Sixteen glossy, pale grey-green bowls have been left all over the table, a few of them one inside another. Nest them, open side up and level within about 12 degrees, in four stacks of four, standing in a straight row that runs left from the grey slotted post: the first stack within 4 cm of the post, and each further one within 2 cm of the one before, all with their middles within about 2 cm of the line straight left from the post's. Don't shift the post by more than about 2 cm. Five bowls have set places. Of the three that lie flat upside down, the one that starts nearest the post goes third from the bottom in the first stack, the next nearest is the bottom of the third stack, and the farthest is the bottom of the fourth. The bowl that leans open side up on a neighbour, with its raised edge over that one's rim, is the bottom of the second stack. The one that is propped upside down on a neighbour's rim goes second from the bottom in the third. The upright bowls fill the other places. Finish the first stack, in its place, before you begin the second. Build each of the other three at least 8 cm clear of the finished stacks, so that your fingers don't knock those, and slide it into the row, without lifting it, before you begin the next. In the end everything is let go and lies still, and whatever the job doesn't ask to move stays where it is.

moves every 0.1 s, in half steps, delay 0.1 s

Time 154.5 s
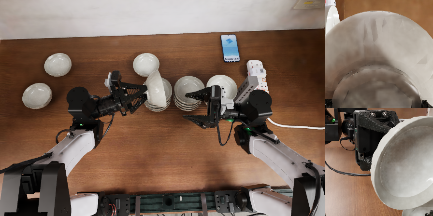C568 R514638307401499512511502599053 L488637317593502536500400504057

R448506514
R446506516500504502500
R448506518500504502500
R454506516496506501500
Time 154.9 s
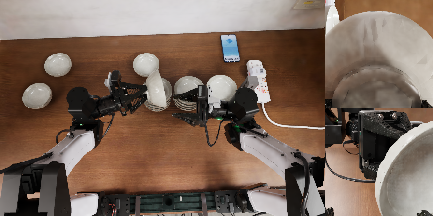C568 R505639307400498508508501600053 L488637317593502536500400504057

R458504514496506501500
R467500510498508500500
R475500511498508500500
R488500510500508500500
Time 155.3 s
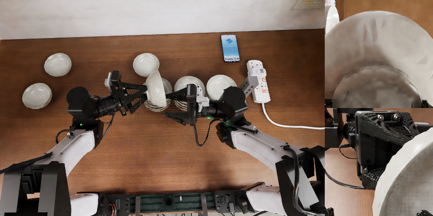C568 R499639308400498508508502600053 L488637317593502536500400504057

R494502509500506500500
R495504507
R495502505
R497502505
